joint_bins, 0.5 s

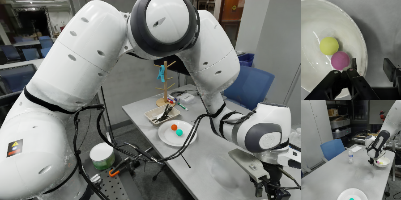R joints -1 45 -23 -109 -4 148 12, 543 -290 61, -14 -27 -95, 43 85 -31, 48. Camera 92 -327 641, 44 75 -50, 85 -53 -6

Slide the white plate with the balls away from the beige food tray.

147 92 125 105 127 115 135 255
